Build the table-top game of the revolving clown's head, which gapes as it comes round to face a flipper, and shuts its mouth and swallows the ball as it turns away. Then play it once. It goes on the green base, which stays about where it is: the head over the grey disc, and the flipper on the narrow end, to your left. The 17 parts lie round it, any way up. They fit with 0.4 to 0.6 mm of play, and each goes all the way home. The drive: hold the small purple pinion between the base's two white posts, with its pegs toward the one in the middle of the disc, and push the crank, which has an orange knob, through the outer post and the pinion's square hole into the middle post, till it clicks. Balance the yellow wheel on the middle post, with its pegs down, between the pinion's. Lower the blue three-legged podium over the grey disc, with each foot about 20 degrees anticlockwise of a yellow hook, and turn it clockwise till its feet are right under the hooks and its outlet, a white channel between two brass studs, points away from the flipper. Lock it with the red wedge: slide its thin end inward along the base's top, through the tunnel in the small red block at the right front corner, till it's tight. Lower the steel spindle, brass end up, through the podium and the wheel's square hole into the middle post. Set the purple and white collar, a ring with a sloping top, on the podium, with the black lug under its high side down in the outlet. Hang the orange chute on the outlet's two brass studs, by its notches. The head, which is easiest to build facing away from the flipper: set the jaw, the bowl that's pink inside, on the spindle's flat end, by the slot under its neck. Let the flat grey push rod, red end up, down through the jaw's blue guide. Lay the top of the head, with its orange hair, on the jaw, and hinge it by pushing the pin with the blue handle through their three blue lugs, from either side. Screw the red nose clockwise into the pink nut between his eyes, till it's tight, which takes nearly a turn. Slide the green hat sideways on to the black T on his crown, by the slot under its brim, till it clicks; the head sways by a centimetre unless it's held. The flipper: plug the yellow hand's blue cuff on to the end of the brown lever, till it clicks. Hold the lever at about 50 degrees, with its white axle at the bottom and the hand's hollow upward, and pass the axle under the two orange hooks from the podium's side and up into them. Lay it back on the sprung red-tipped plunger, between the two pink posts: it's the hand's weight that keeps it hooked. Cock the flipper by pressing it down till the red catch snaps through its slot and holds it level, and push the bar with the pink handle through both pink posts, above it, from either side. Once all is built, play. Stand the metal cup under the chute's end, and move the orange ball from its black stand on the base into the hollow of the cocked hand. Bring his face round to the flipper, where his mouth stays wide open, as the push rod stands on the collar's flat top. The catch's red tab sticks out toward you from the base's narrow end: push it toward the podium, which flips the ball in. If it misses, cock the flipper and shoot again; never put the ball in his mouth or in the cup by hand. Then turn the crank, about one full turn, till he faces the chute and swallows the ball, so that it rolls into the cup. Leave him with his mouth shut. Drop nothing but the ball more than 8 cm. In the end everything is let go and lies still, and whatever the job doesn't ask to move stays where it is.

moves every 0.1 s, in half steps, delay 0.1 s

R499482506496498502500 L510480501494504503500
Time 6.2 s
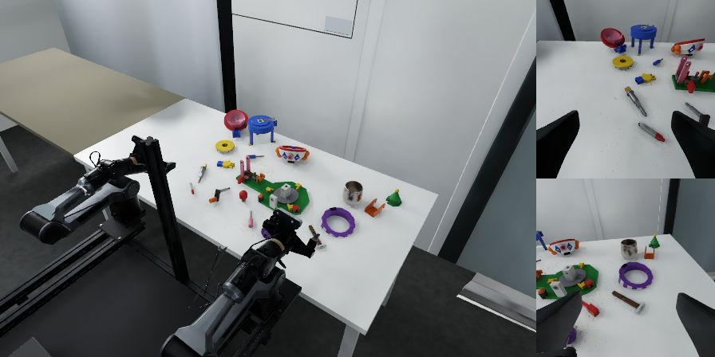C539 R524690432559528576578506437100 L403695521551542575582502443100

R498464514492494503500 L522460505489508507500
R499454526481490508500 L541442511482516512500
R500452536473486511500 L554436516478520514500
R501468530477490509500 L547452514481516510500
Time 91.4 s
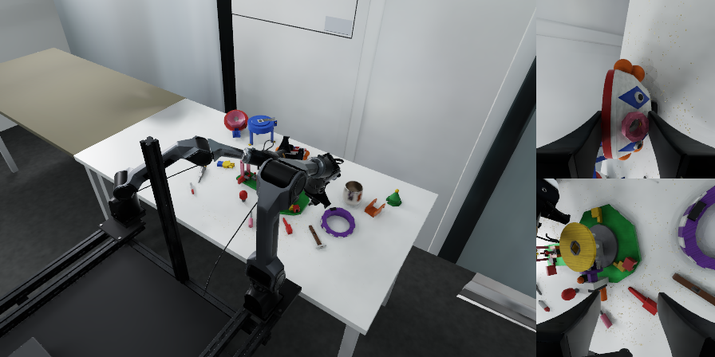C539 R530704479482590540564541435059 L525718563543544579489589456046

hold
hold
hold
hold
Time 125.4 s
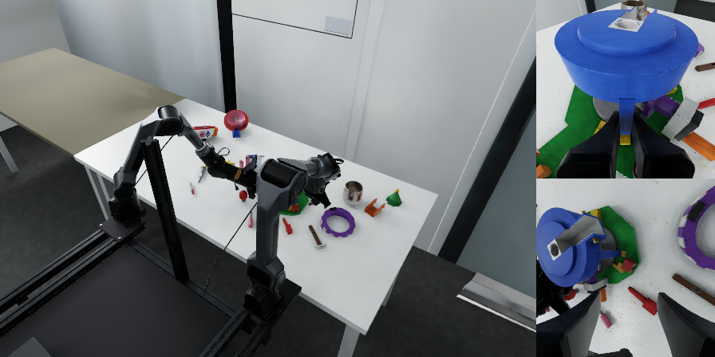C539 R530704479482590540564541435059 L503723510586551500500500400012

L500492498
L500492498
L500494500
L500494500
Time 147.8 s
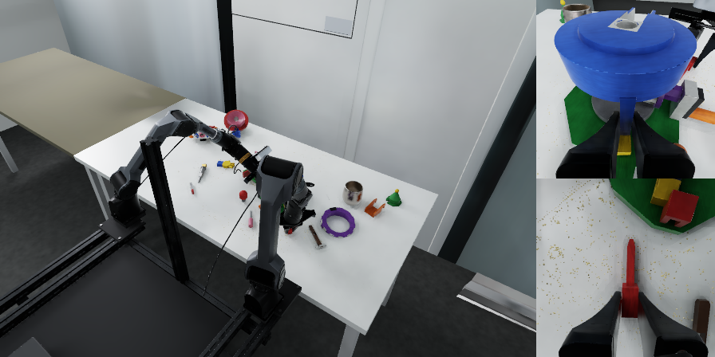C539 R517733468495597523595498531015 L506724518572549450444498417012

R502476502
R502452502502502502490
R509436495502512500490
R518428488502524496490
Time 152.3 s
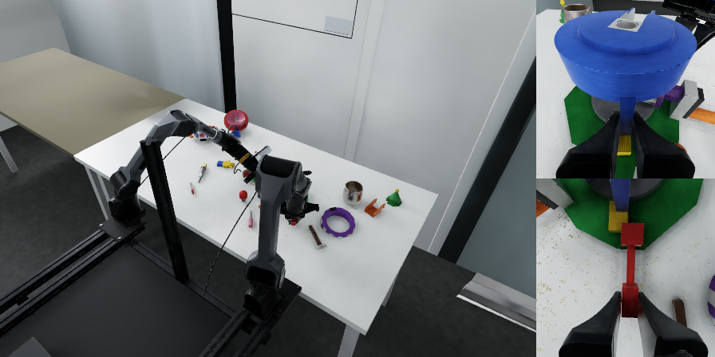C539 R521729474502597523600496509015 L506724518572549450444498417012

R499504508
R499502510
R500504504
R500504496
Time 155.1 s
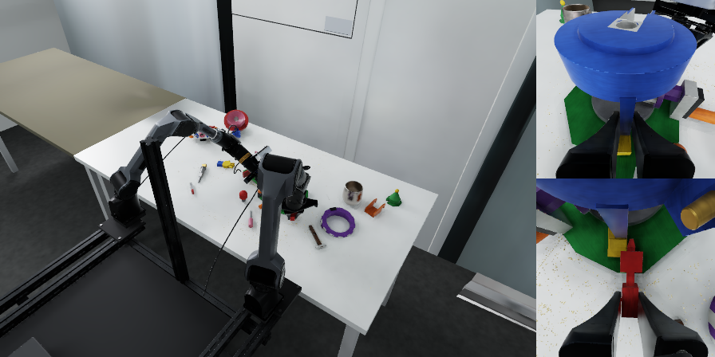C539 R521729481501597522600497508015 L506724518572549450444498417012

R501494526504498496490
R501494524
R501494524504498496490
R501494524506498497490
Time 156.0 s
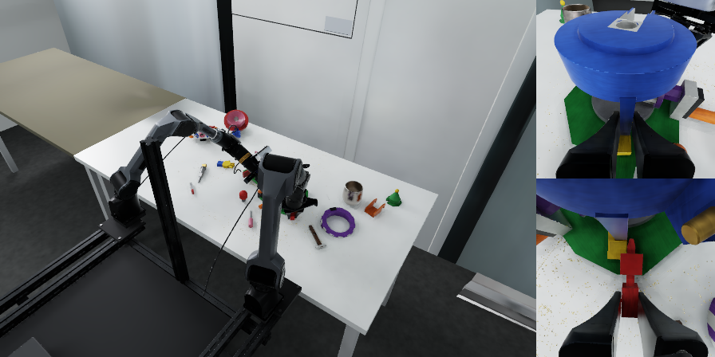C539 R521729481501598520600497508015 L506724518572549450444498417012

R501494522506498497490
R501494522508498497490
R501494522508498497490
R501494522508498497490
R501494522508498497490
R501494522508498497490
R501494522508498497490
R501494522508498497490
R501494522508498497490
R503496512506498499490
R504496504
R504498504
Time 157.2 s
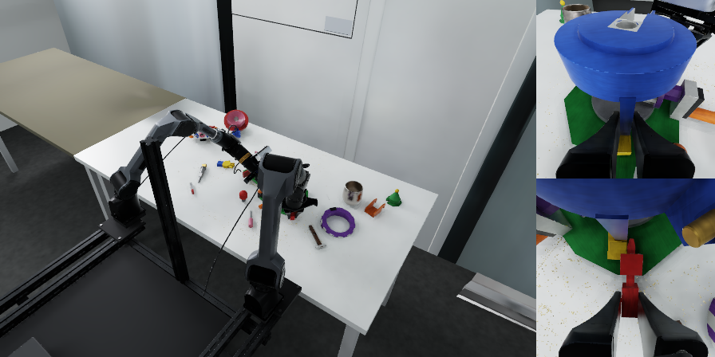C539 R521730481501598520600497509015 L506724518572549450444498417012

R504498498504500498490
R503498490
R502498486
R502500480500504502490
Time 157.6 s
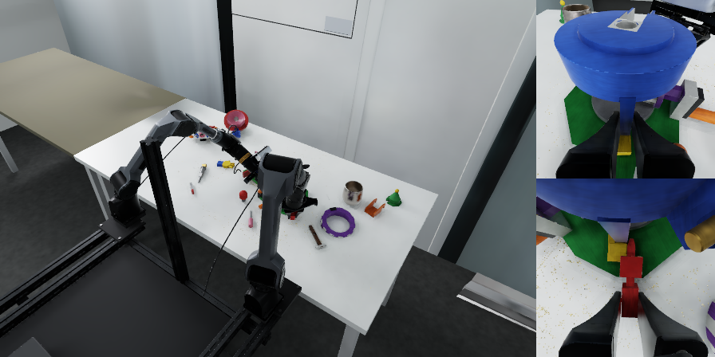C539 R521730482502597522599496510015 L506724518572549450444498417012

R503500474
R501500472
R501500472
R501500472
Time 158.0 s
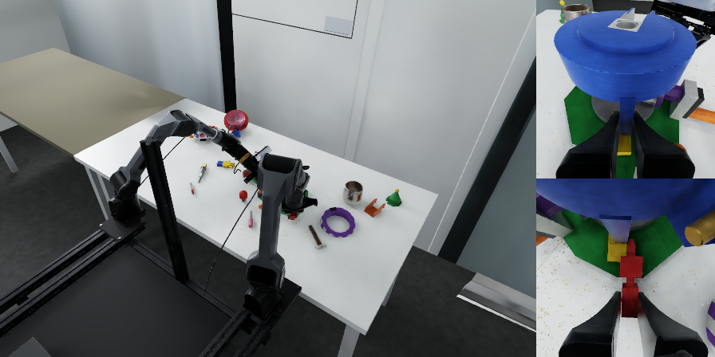C539 R521730482502597524599495509015 L506724518572549450443499418012

R501500472494502503490
R501500474494502503490
R501500474494502503490
R503500476
R502500482 L498502504
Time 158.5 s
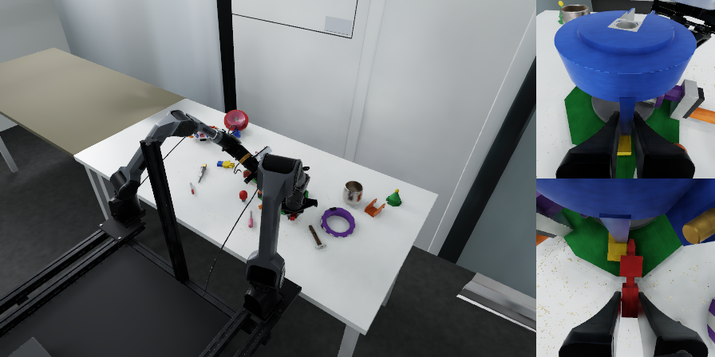C539 R521729480501597523600496509015 L506724517571549450443499418012

R501502494 L498502504
L498502504
L498502504
L498502504
L498502504
L498502504
R497502508502502498490
R496504516504502498490
R496504516
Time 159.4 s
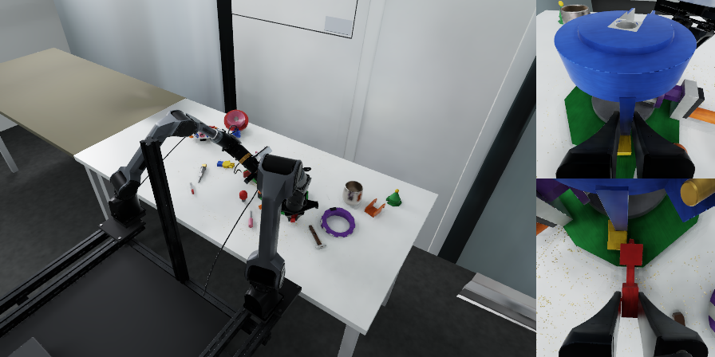C539 R521729479501598522600497508015 L506724517571549450443499418012

R498500520
R499500522506500499490
R499498526
R499496528506500497490
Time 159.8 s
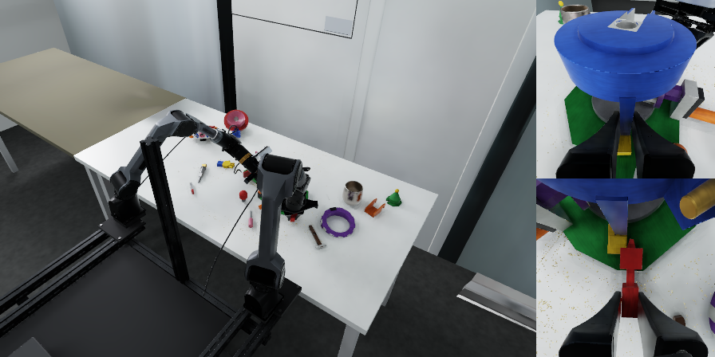C539 R521729480501597523600497507015 L506724517571549450443499418012

R501496530506500497490
R501496524
R500496520
R500494518
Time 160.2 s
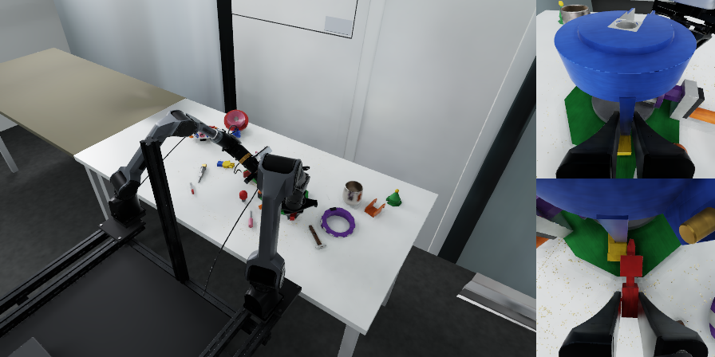C539 R521730481502597523600497507015 L506724517571549450443499418012

R502494518
R500496518
R500494518
R500496516
R500496516
R500496516
R500496514
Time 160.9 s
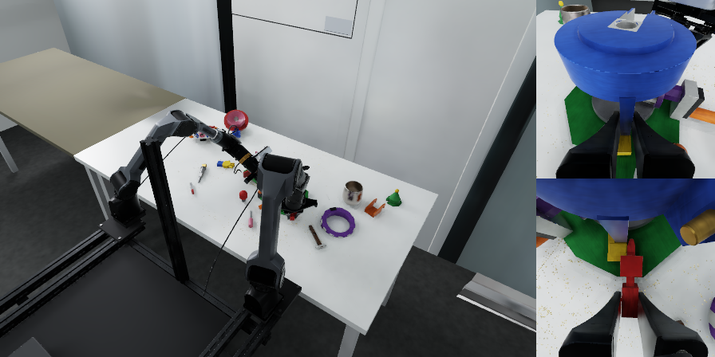C539 R521730481502597523600497507015 L506724517571549450443499418012

R502496514
R502496514
R502496514
R502496514
R500496514
R500496514
R502496514
R501500506502500498490
R502502498
R502502500502500500514
R502502500502500500512
R502502500500500500508
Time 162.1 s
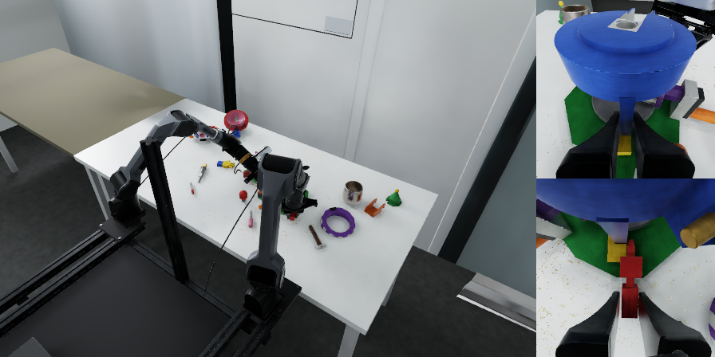C539 R521730482502597524600496507026 L506724517571549450443499418012

R501502494
R499502492
R499502488
R498486484
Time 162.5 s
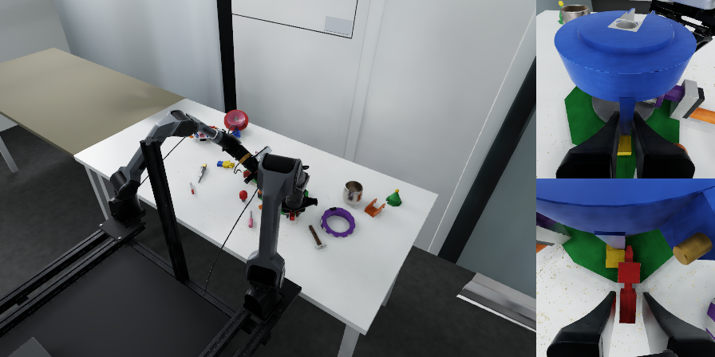C539 R521729483503597525600495507026 L506724517571549450443499418012

R498470482
R498456480
R500448480
R506462487
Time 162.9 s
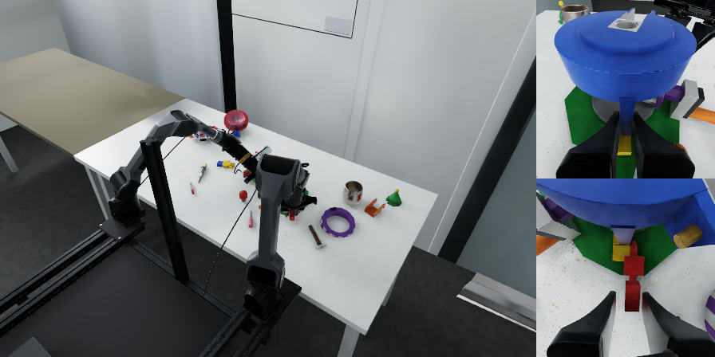C539 R520725481501597523600497508026 L506724517571549450443499418012

R507478491
R507488495
R506490497
R506492497
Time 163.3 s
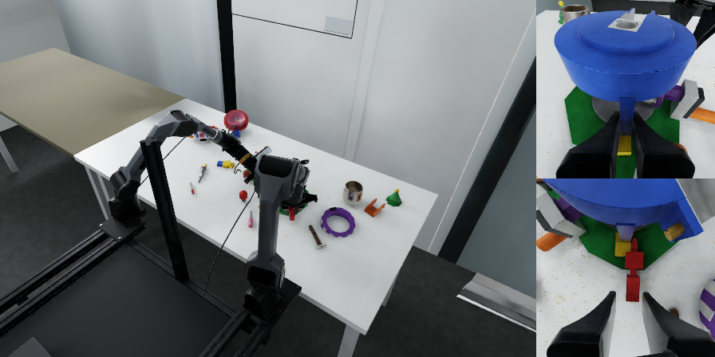C539 R520723480501597523600497508026 L506724517571549450443499418012

R506492497
R506492497
R504496498
hold
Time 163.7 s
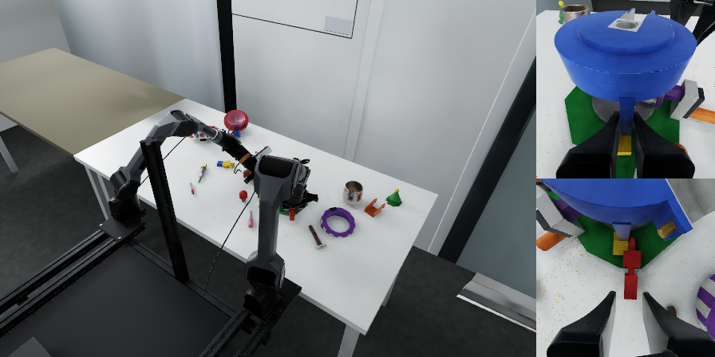C539 R521722480502597523600497507026 L506724517571549450443499418012

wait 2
L498502496500498502490
L497502492500496502490
L497502492500492502490
L495500487500490502490
L497498488498486500490
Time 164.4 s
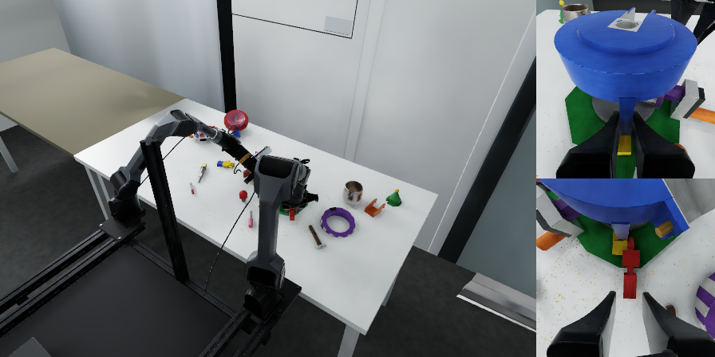C539 R521722480502597523600497507026 L506724517572550452444500417012

L499496488496486500490
L501496488494484497490
L501496488494484497490
L504494486492482497490
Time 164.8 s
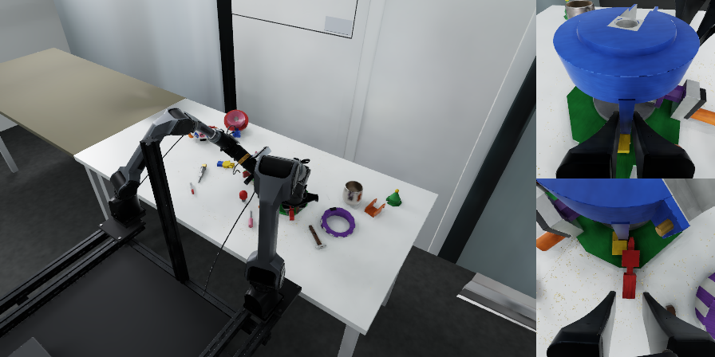C539 R521722480502597523600497507026 L505724517573553456448501415012

L506494485491480495490
L508494485491478493490
L512492485489478493490
L514492484489476491490
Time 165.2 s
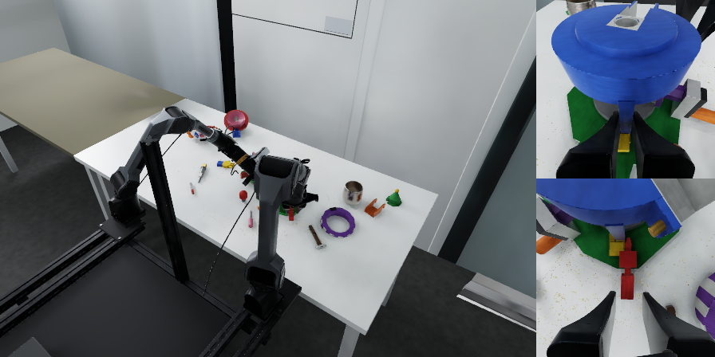C539 R521722480502597523600497507026 L503724516573555459451501413012

L516492484489474491490
L516494484489474491490
L518494484489474493490
L520494486487476492490
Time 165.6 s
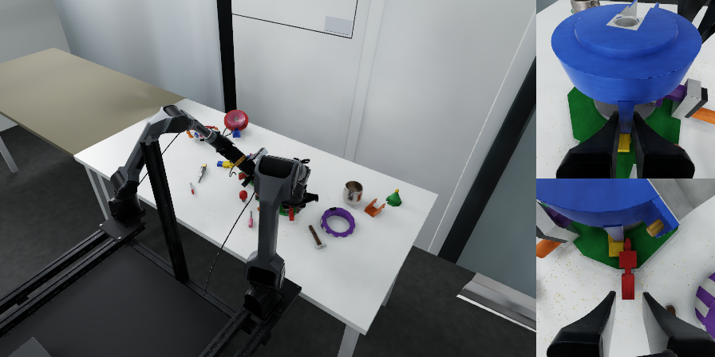C539 R521722480502597523600497507026 L502724516575555463455502411012

L522494486487478492490
L524494487487480492490
L524494487487482492490
L523494489487482492490
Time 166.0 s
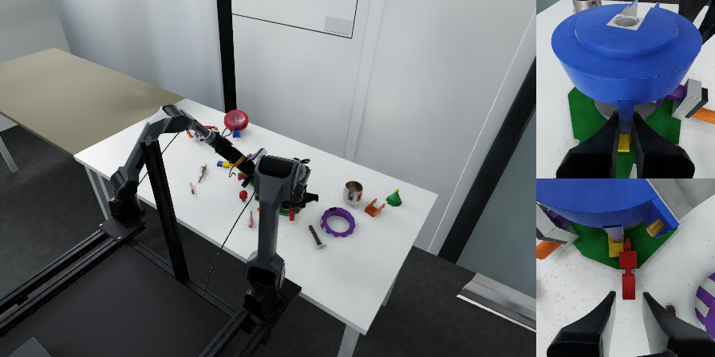C539 R521722480502597523600497507026 L502724516575555464456502410012

L523494489487480492490
L523492489487480492490
L524494487487482492490
L523494489487482492490
L523494489487480492490
L523494489487480492490
L524494487487482492490
L524494487487482492490
L526492487487478490490
L528494485487472490490
L530494483487470490490
L532494484487468492490
L534494482485468492490
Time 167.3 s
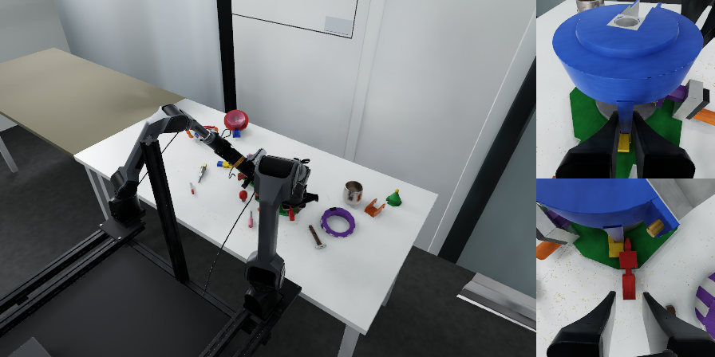C539 R521722480502597523600497507026 L502724515577555468459504409012

L536494482485466492490
L536494482485466492490
L536494484485464492490
L534494486485468494490
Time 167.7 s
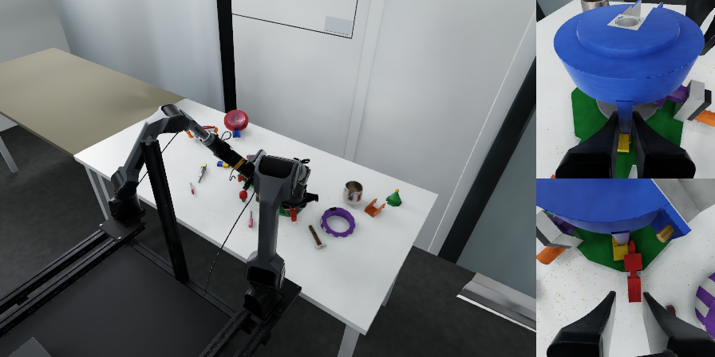C539 R521722480502597523600497507026 L503724514579554472464505407013

L529496489483472494490
L527496493482474496490
L525496493482474496490
L525496493483474494490
